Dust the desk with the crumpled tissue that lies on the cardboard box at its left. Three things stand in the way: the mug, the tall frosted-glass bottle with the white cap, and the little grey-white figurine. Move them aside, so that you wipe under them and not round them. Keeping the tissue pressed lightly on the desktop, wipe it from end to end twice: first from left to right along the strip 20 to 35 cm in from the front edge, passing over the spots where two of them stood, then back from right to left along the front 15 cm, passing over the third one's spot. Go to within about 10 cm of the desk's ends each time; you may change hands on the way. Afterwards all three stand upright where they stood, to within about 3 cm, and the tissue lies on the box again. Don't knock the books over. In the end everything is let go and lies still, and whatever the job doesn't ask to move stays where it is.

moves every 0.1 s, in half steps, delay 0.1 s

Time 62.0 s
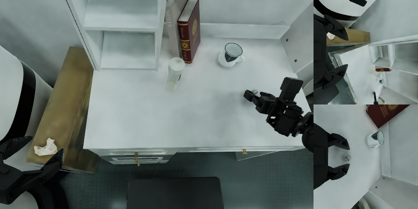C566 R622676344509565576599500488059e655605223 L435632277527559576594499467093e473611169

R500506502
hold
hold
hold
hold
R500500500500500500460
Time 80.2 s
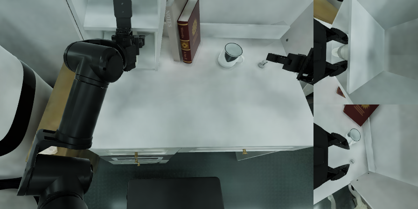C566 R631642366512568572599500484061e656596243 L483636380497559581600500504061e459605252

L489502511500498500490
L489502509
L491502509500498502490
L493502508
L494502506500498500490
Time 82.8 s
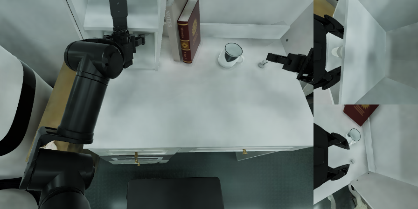C566 R631642366512568572599500484061e656596243 L479639383494559580600500508093e460605253

L500438442504498502500
L501424426506494502500
L501412424516486501500
L502408428522478499500
L507416425522478499500
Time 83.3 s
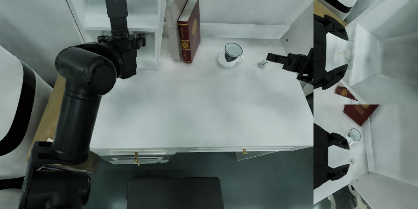C566 R631642366512568572599500484061e656596243 L478620366484552584598500518093e459610243

L507414425524478499500
L506430440520482499500
L507448455514488499500
L503474478506494500500
L502492492
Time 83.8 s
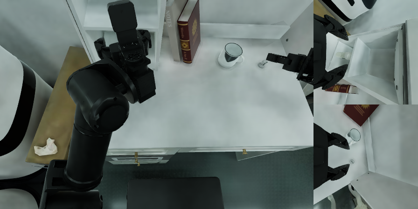C566 R631642366512568572599500484061e656596243 L479604353472539588595496532093e464617235

hold
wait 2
L486514499498494496500e502502494
L446550499491482487500e501506482
L389606491482464475500e498510466
L336658468476446467500e495514450
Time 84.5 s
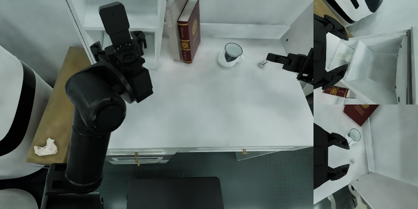C566 R631642366512568572599500484061e656596243 L468613352465546582589489544093e465618231

L297700428472432464500e496514438
L274726378468420464500e496512430
L362642410479450479500e497506458
L366640380479448481500e497504456
L330674316476424475500e497504444
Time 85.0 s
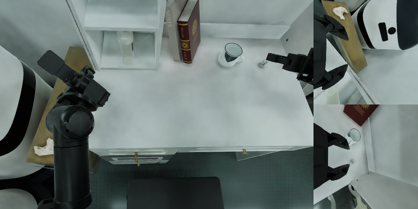C566 R631642366512568572599500484061e656596243 L425655331446571545548482586093e464620218

L375634351477446485500e497502456
L402610348481452489500e498500460
L394614310481440487500e497498454
L401614288477440489500e497498452
L446564367486464495500e500498470
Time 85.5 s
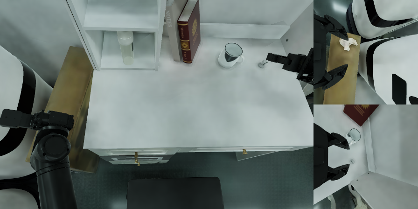C566 R631642366512568572599500484061e656596243 L394688284444583499495497600093e463620208

L481526445494486498500e499500490
L497506488
hold
hold
hold
L500504502500500500470
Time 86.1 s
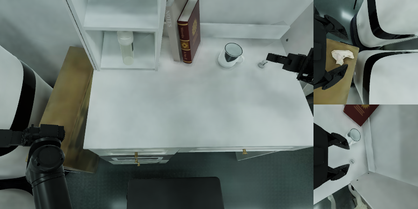C566 R631642366512568572599500484061e656596243 L392691277444583493488500599093e463620205

L500506502500502500470
L502508502500502500475
L500508500500502500489
L500508500
L500510500
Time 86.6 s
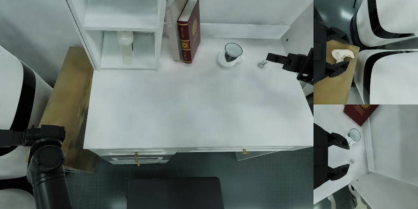C566 R631642366512568572599500484061e656596243 L392692278445583495489500599063e463620205

L500510500
L502508502
L502508502
L502508504
L500508502498502500500
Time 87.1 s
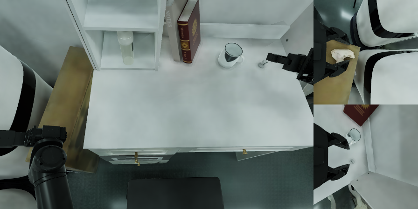C566 R631642366512568572599500484061e656596243 L392694278444583494490500599063e463620206

L500508502e490496499
L500506502
L498506502
L498508500500502500500
L498506502
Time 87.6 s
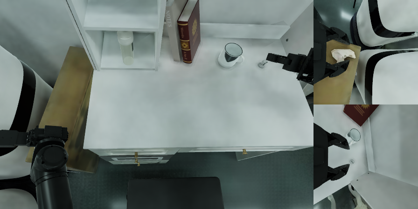C566 R631642366512568572599500484061e656596243 L392696278445583495491500600063e462620206

L498506500
L498508500
L498506502
L500504502
L500504502500502500500
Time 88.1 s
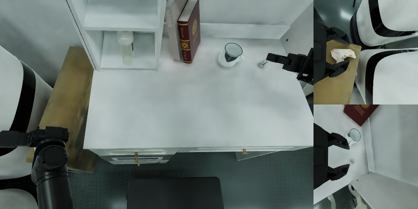C566 R631642366512568572599500484061e656596243 L392698278445583495491500600063e462620206

L500508502
L500510500
L500508500
L498506502
L500506502
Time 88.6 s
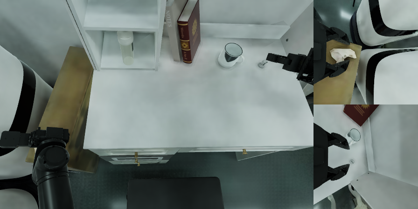C566 R631642366512568572599500484061e656596243 L392700279445583495492500600063e462620207

L500506500
L500508500
L500506500
L502508500
L500500500
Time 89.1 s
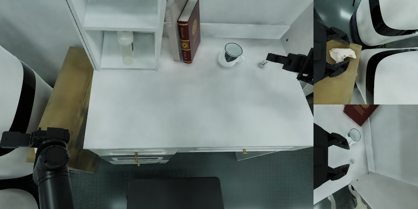C566 R631642366512568572599500484061e656596243 L392700279444583495492500600063e462620207

hold
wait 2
L500492500
L500484500
L496486500
L494494500
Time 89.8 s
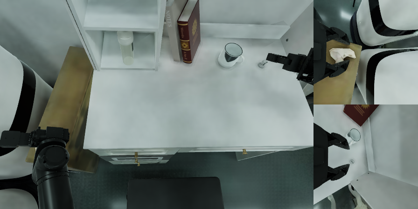C566 R631642366512568572599500484061e656596243 L392699279445583495492500600063e462620207

hold
hold
hold
hold
hold
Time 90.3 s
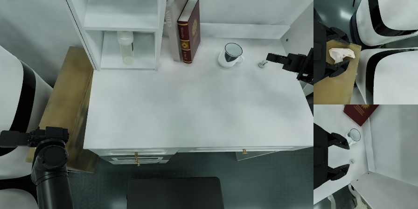C566 R631642366512568572599500484061e656596243 L392698279445583495492500600063e462620207

hold
hold
hold
hold
L500500502500500500460
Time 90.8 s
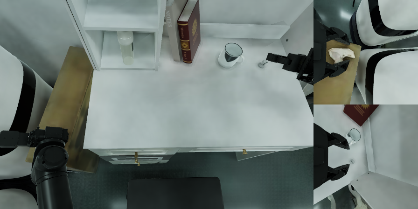C566 R631642366512568572599500484061e656596243 L392699279445583495492500600063e462620207

L500500502500500500460
L500498500500500500460
L500500500500500500477
L500500500500500502481
L500500500500500500481
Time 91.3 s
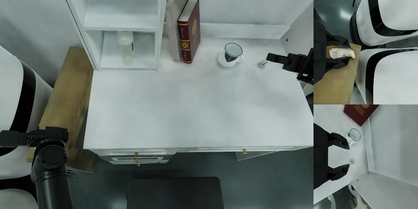C566 R631642366512568572599500484061e656596243 L391698279444583495492500600032e462620207

L504502500500500500481
L502478500
L502456500
L507430512502504500490
L511412517502510500490
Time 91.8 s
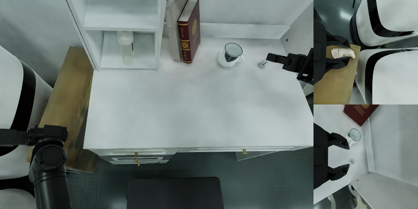C566 R631642366512568572599500484061e656596243 L393691279445583495492501600032e461619205

L514426525502512502490
L516448525502512504490
L513476513500508500490
L504492504
hold
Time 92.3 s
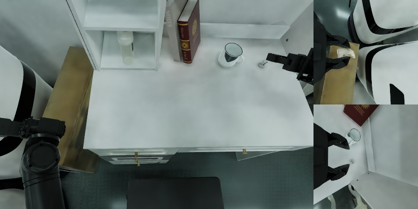C566 R631642366512568572599500484061e656596243 L396680283445583500500500600032e459618202

hold
hold
hold
L505496522502506502490e496498504
L527486580508526502490e485496521
L559472653512552503490e471488544
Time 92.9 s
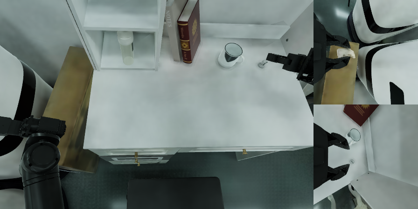C566 R631642366512568572599500484061e656596243 L398679290444583506508498600032e456617206

L594458699514572505490e458480565
L629454710512586507490e449470575
L652458687508592507490e445460578
L657470645500592508490e444450574
L642488593495584508490e446444565
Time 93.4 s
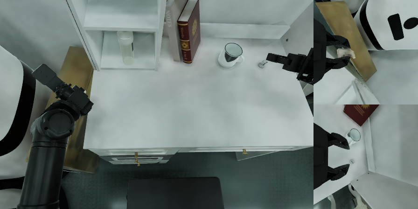C566 R631642366512568572599500484061e656596243 L432669337464578551575491566032e446609220

L615504547489574509490e451444553
L583518507484560507490e460448541
L549520489484542507490e470458530
L521516487488524505490e481474517
L506508496496510502490e493488508
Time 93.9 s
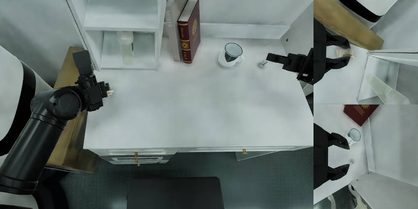C566 R631642366512568572599500484061e656596243 L452672341487583554597500524032e436599230

hold
hold
hold
hold
L498506508
L497510514
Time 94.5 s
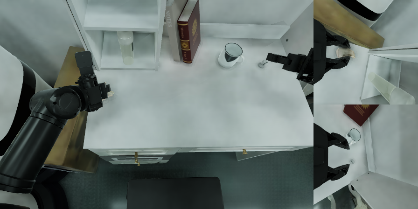C566 R631642366512568572599500484061e656596243 L451672341487583555597501523032e436598231

L499512516
L501514516
L501510510
L500512506
L500514508
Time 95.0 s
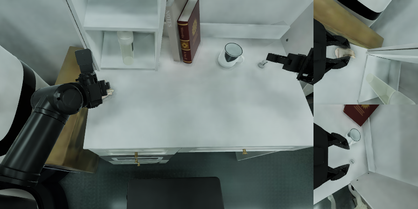C566 R631642366512568572599500484061e656596243 L450674345487582555597500523032e437598234

L500514506
L502512506
L501508510
L502508508
L502508508
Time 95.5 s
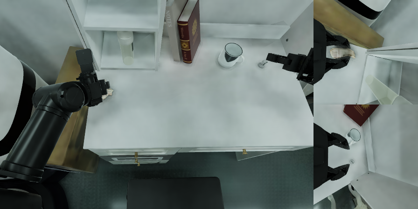C566 R631642366512568572599500484061e656596243 L449676347487583555597500523032e439599236

L502508506
L502506506
L502506506
L502506506
L502506506
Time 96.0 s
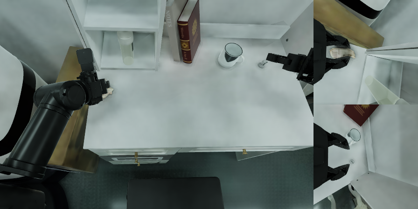C566 R631642366512568572599500484061e656596243 L449678349487583554597501523032e440599237

L502504506
L502504506
L502506506
L502506508
L502506508
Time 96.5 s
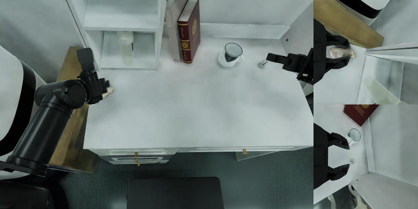C566 R631642366512568572599500484061e656596243 L449679350487583554597501523032e441599239

L502506506
L502506504
L502504502
L504504500
L504504498
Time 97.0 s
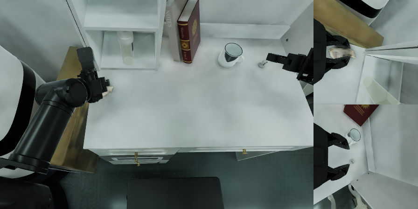C566 R631642366512568572599500484061e656596243 L448679351487583555597500523032e442599240

L504504498
L504504498
L504504498
L504504498
L502502498
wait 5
L514502499
L524502501
L534502500
L538502500
L538502500
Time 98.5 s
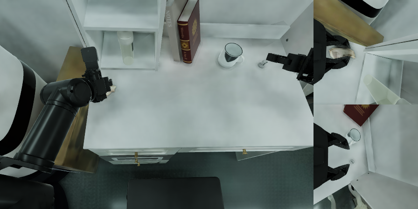C566 R631642366512568572599500484061e656596243 L453679352486583555597501524032e443601240

L538502500
L534502500
L532502500
L532500500500502498490
L536500502
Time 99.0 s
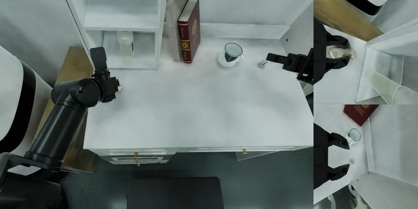C566 R631642366512568572599500484061e656596243 L460679352486583555597501523032e446603241

L532500500
L534500500
L534500502500504500490
L534500502
L530500500
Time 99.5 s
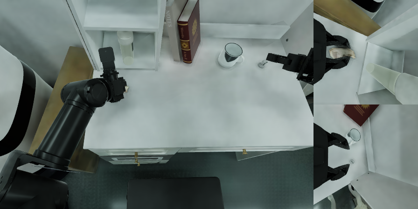C566 R631642366512568572599500484061e656596243 L467679352487583555597501522032e449604242

L532500500
L534500502
L536498504
L530498502
L530498502
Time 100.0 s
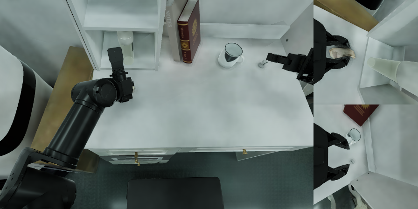C566 R631642366512568572599500484061e656596243 L474679352487583554598501522032e452606243

L532498502
L536498504
L530498502500502498490
L528498502
L528498502
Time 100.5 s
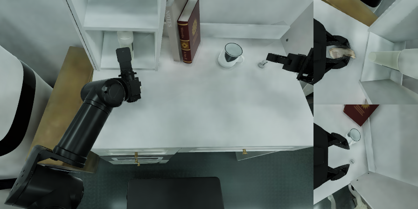C566 R631642366512568572599500484061e656596243 L480679352488583554598501521032e455608244

L534496504
L528496504
L526498504502502500490
L526496504
L530496504
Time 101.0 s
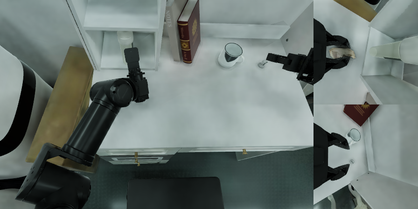C566 R631642366512568572599500484061e656596243 L487679352488583554598501521032e458609246

L530496504
L526496504
L526496506500502500490
L528496506
L522496505
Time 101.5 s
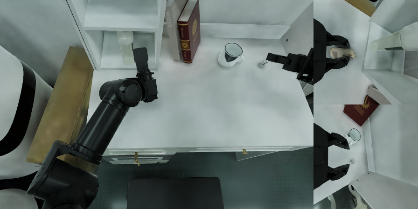C566 R631642366512568572599500484061e656596243 L495679352489583554598500519032e462610247

L522496507
L522496507
L528496506
L522496507
L522496507
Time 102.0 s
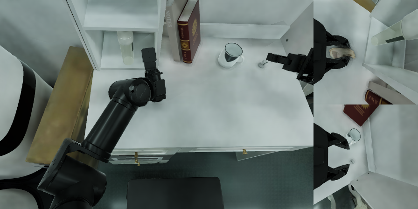C566 R631642366512568572599500484061e656596243 L502679353489583554598500519032e466611249

L522496507
L528496506502502500490
L522498507
L522498507
L524496507
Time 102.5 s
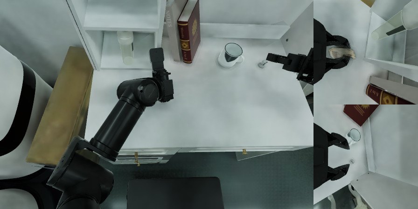C566 R631642366512568572599500484061e656596243 L508679353490583555598501518032e470611250

L528496504
L522496505
L522496507
L524496507
L528496506
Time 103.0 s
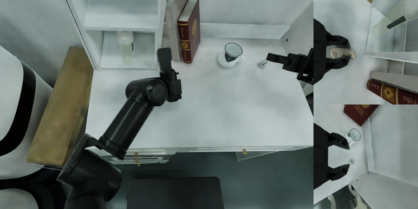C566 R631642366512568572599500484061e656596243 L515679353490583554598500518032e474612252

L522498507e503492514
L522498507502502500490e501490514
L518498507
L522496507
L524496505
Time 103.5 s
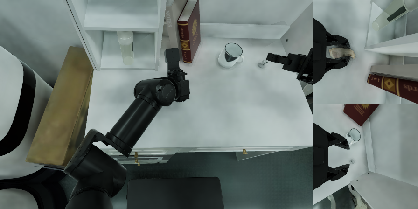C566 R631642366512568572599500484061e656596243 L522679354490583555599500517032e477611254

L522496503
L522496505
L522496505e507490516
L520498505e503488516
L506498508
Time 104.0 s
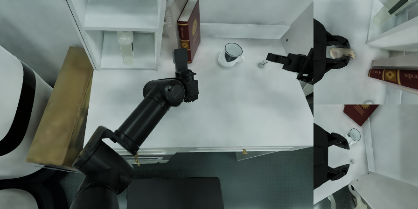C566 R631642366512568572599500484061e656596243 L529679354491583555599500516032e481610256

L506496506
L512496505
L514496505
L512496503
L508496504e497488514
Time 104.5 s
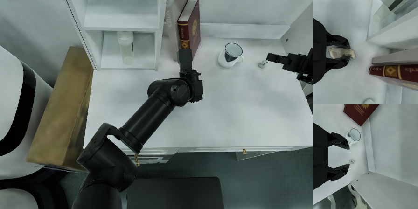C566 R631642366512568572599500484061e656596243 L532679354491583555599500516032e483609257

L508496505e495486516
L500498508
L500496508
L500496506
L502496504
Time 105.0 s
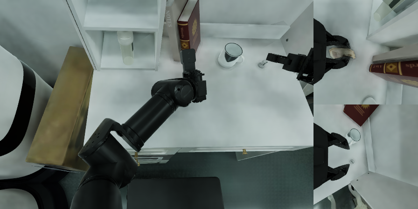C566 R631642366512568572599500484061e656596243 L535679354491583555599500516032e483608259

L502496504
L504496506e497490512
L504496506e495488514
L500496506
L498500508
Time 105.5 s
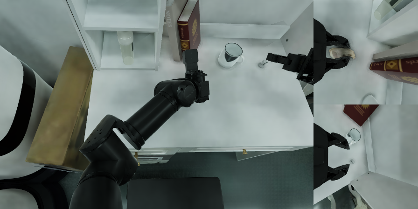C566 R631642366512568572599500484061e656596243 L537679353491583555599500516032e484607260

L500498508
L502498506
L504498504
L506498504
L502498504e495490510
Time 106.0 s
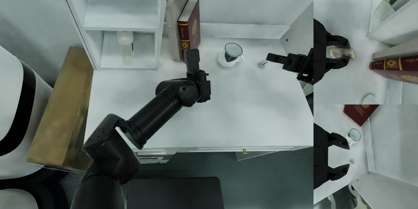C566 R631642366512568572599500484061e656596243 L538679354491583555599500517032e485606261

Le493490508
L492498504
L490498505
L500500500500500500490
L500500500
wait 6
L500500500500500500532
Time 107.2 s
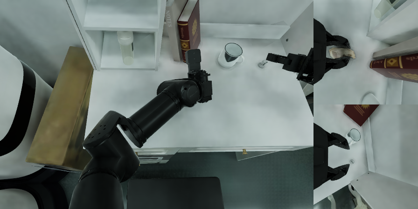C566 R631642366512568572599500484061e656596243 L539680354491583555599500516032e485605262

L500500500500500500532
L500498502500500500526
L500494502500500500510
L500470498
L498444492
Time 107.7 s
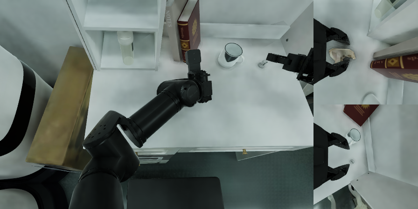C566 R631642366512568572599500484061e656596243 L539678353490584554599501516062e481605261

L475420489510506499500e432490494
L451410487518510499500e401488482
L429410484520512501500
L431414478518514499500
L427412480520514501500
